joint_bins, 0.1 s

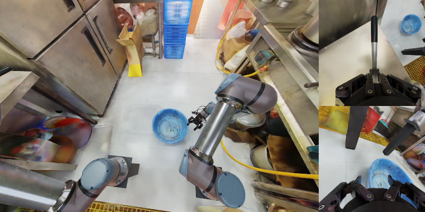R joints 64 -26 101 -114 -75 -24, 405 -250 197, -55 56 -63, 30 83 47, 88. L joints 147 -54 31 -66 -90 -92, 271 949 859, 0 0 -100, -50 -87 0, 18. Camera 57 -10 1208, 49 8 -87, 10 -99 -4

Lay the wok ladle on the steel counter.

128 128 128 128 128 128 255 128 128 129 127 128 128 0
